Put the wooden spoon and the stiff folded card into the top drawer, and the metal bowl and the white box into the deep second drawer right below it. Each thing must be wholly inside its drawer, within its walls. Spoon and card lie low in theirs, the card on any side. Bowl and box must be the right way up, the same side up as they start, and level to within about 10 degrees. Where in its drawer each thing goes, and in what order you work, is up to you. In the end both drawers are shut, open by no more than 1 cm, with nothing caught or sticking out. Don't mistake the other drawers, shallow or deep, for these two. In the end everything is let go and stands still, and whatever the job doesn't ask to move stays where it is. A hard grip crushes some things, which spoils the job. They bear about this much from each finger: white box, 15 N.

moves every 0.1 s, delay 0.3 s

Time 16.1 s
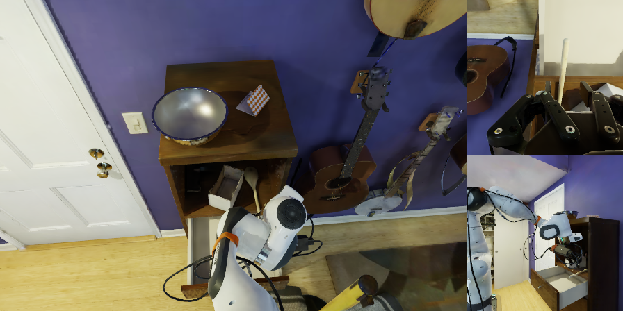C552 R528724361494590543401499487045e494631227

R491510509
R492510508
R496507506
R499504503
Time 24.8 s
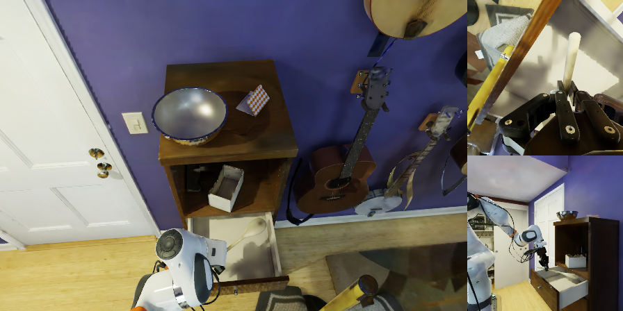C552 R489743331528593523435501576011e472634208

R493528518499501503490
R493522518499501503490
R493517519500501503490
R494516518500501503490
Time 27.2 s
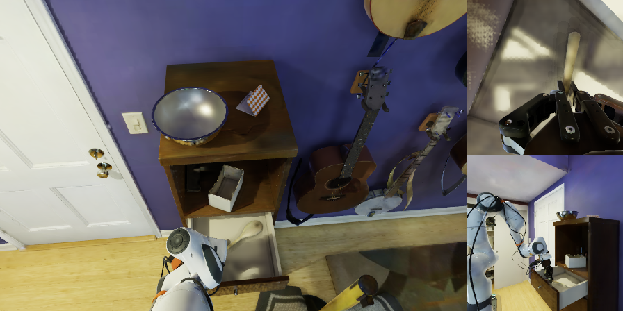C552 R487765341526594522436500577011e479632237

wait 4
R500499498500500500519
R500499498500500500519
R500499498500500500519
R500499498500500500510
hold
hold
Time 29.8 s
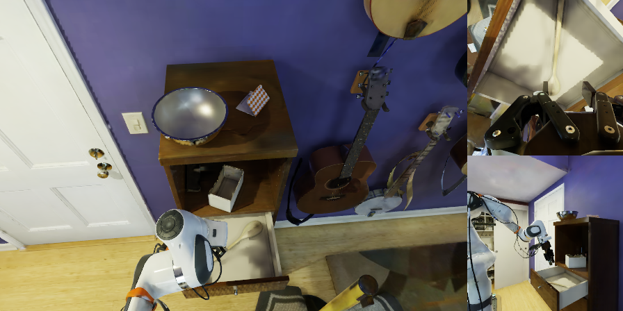C552 R490728342527592528431498573056e473634210

R522427502501483493500
R522427503500482493500
R523427503500482493500
R524427504500482492500
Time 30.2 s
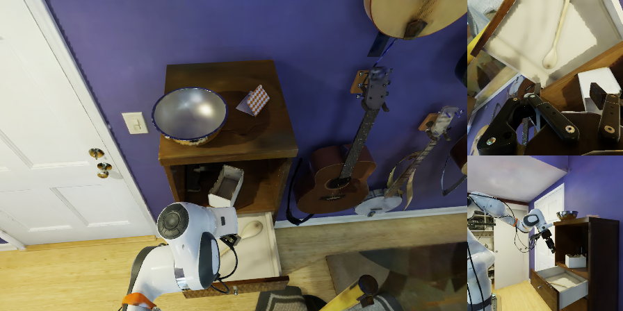C552 R497705343528588538420500560072e473636200

R525428505500483492500
R525428506500483492500
R526428507500483492500
R526428508500483492500
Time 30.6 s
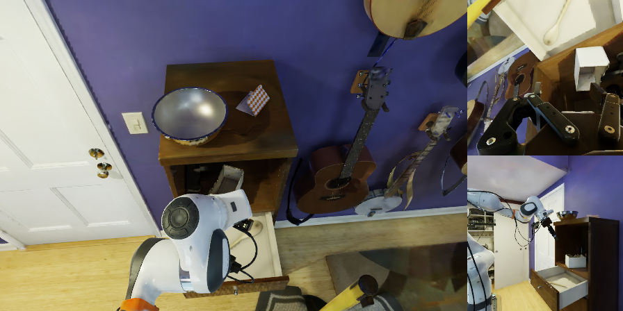C552 R503682344526584547411503545072e475638195

R526428509500482492500
R525429511500482492500
R525429515500482493500
R524433528499483493500
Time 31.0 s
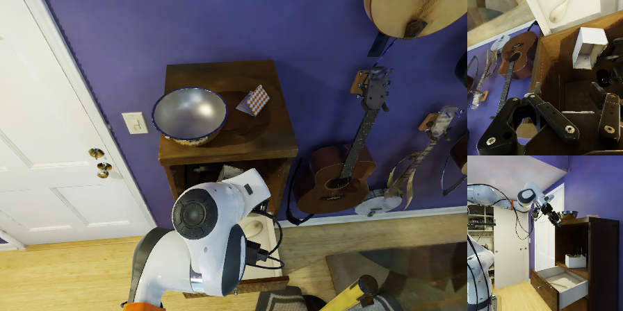C552 R510659344524579556405509529072e479638193

R523437540499484493500
R517454553498487494500
R513470561497491496500
R510482565496493497500
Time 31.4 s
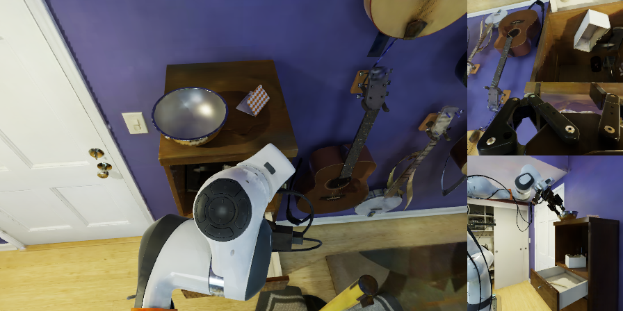C552 R517636345519574564402515512072e483637196

R508491553495496497500
R506497553495497498500
R504501553496499498500
R503503557496499499500
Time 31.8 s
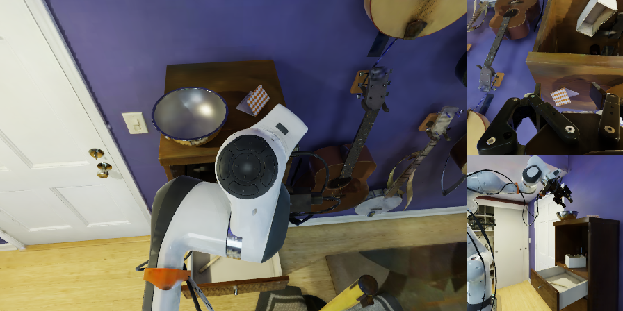C552 R519625357516572567402519503072e487633208

R504504548496499499500
R504506552497500499500
R504507554497500499500
R503507559
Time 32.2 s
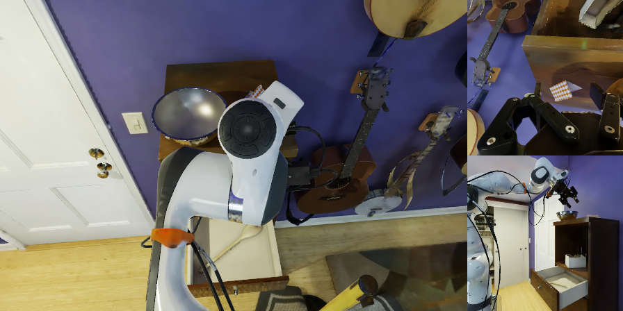C552 R519624369515573567402520501072e488631220

R504506551
R504507554
R504508556
R503508558
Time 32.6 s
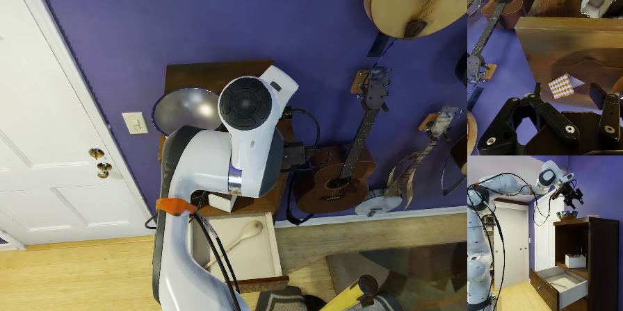C552 R519625380515573566402520500072e489631231

R503509551
R504509547497501500500
R504509542497501500500
R504508538497502500500
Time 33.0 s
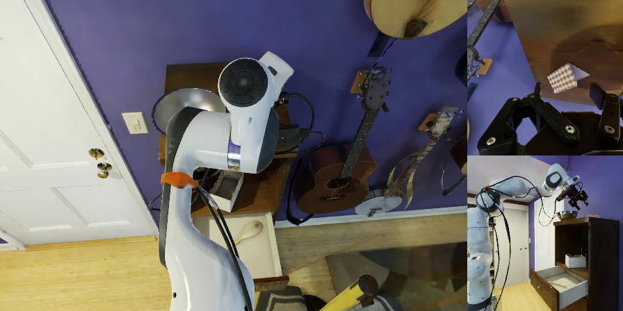C552 R518626392515573567402520500072e490633243

R504509534497502500500
R504510531497502500500
R505510527497502500500
R505510524497502500500
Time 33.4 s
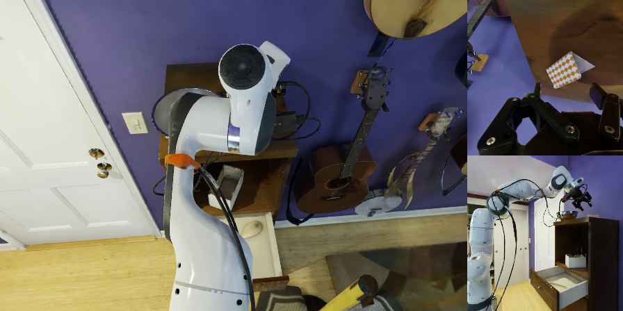C552 R518626401515573567402520499072e490636253

R505510522497502500500
R505511521497502500500
R505511521497502500500
R505512519
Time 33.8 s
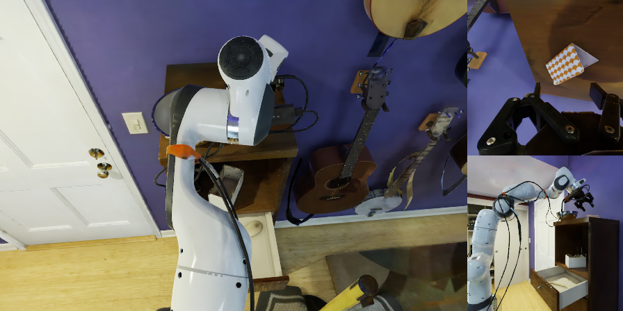C552 R517626406515573567402520499072e491638260

R506512516
R506512513
R506512510
R506512509
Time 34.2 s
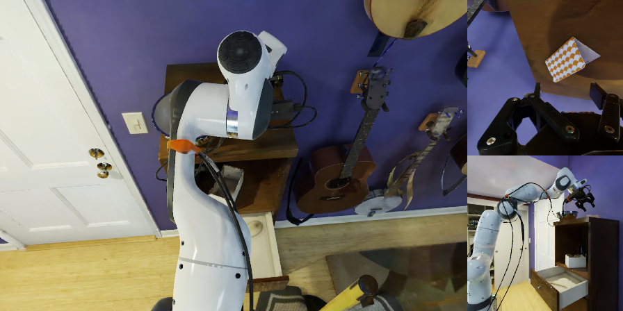C552 R517626409515573566402521499072e491640264

R505509509
R504505507
R502500504
R501498501
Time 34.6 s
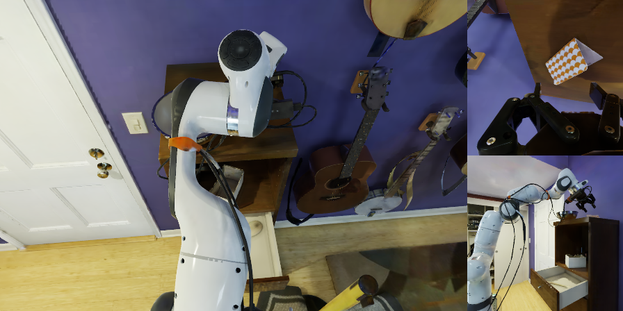C552 R518629411515575565402521499072e491642267

R500497498
R500498498
R501499498
R501501498
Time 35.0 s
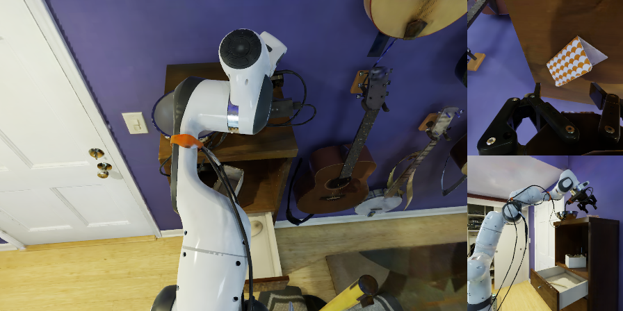C552 R518630413516575564402521500072e491644270

R501501498
R500501499
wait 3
R502511506
R504521514
R506529522
R507532528
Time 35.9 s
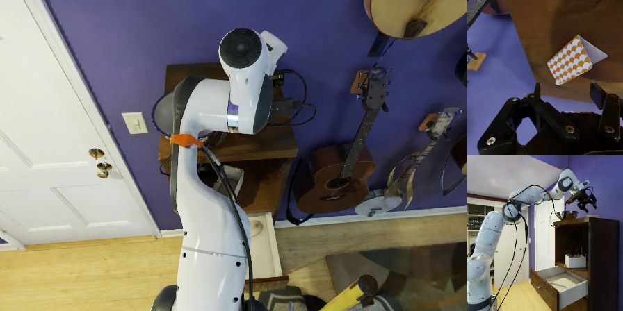C552 R519629413516575564402520501072e491644270

R506522524
R503512517
R501502509503499499500
R500496505503499499500
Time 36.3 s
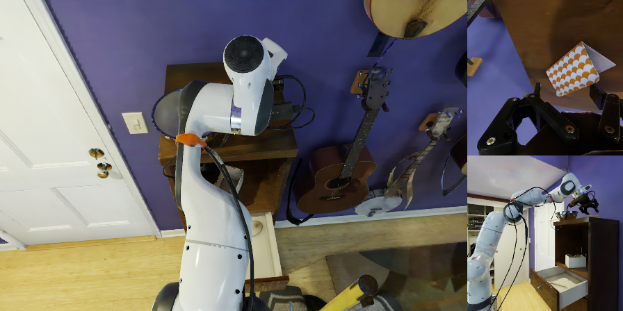C552 R520639418516576563402520501072e492645272

R500496504503499499460
R500497503502499499460
R500498502502499499460
R500499501501499499460
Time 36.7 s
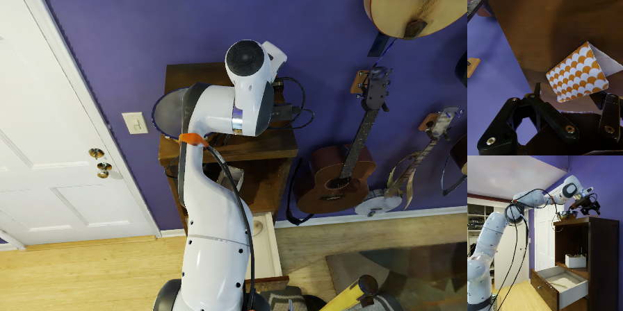C552 R520640419516576563402520501070e492646273

R500500500500499499460
R500500498500499500461
R499500498500499500471
R499501498499499500481
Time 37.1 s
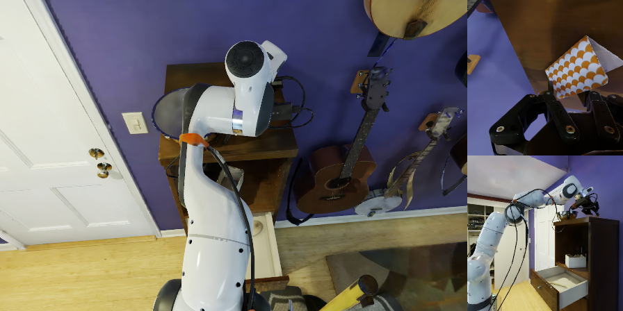C552 R521639420516574565402520501033e492646273

R498505498498499500490
R495511500497499501500
R496510501
R496510500
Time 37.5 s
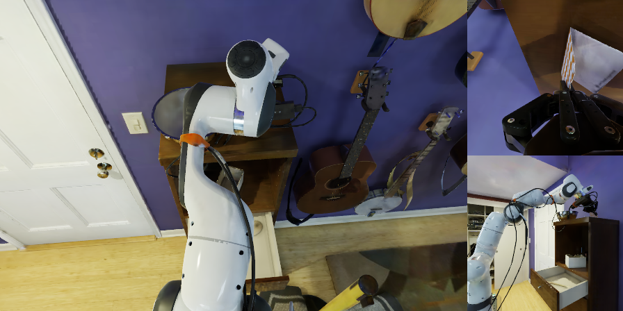C552 R522636420516573566402521501001e492645272

R496510500
R496510500
R496510500
R496509500
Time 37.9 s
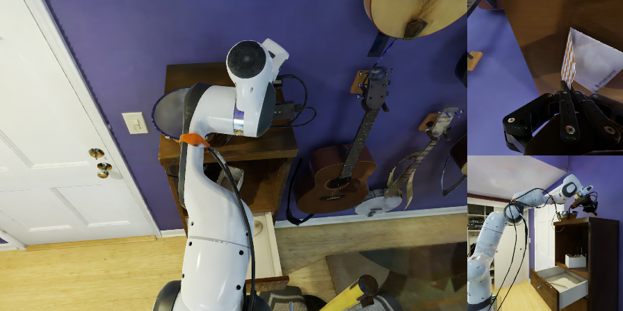C552 R521637420516573566402521501001e492645272

R498499492
R500489483
R502480475
R505470468
R507471475
R507475483
R507483492
R507488497
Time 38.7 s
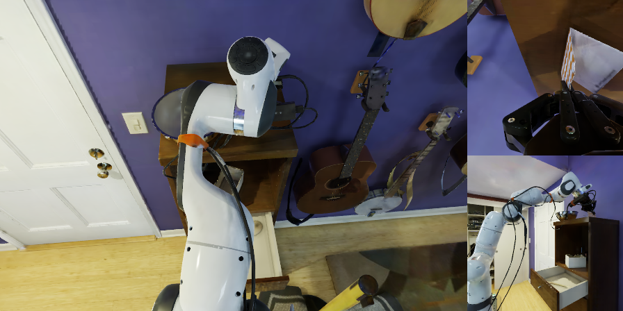C552 R521634414515576564402519499001e492644270

R507490499
R507490499
R506490499
R504491500
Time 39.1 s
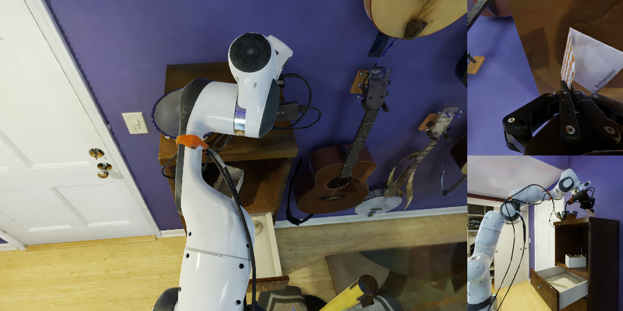C552 R521632412514576564402519499001e492643268

R502493500
R500497501
hold
R500501503
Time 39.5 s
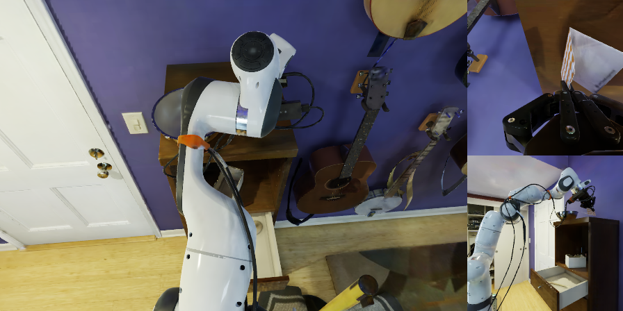C552 R522629411515575565402520500001e492643268

R500502503
R500501503
R500501502
hold
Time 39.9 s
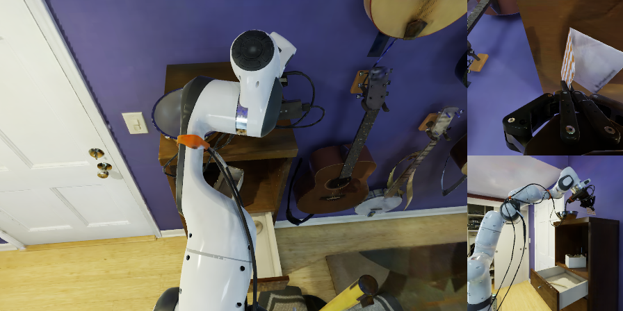C552 R522629411515575565402520500001e492643268

hold
hold
hold
hold
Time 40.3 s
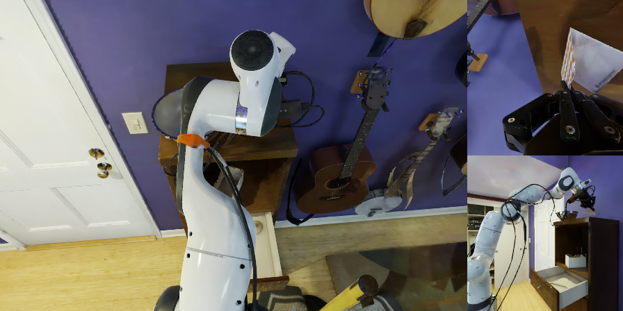C552 R522629411515575565402520500001e492643268

hold
R502500484
R503500470
R503501455
R501501458
R499503452
R498506448
R499508444
R498509454
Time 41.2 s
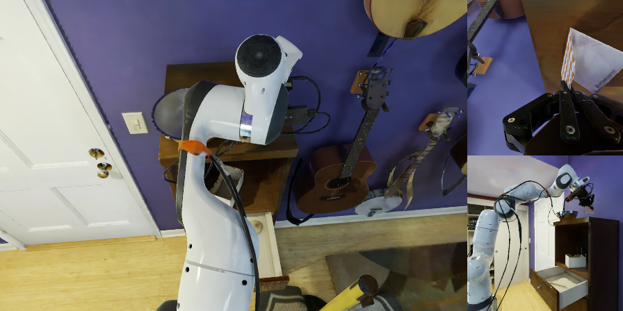C552 R525627404515575565402519501001e492638260

R498509452
R498510450500500497499
R499510446500500497499
R498509456501500497499
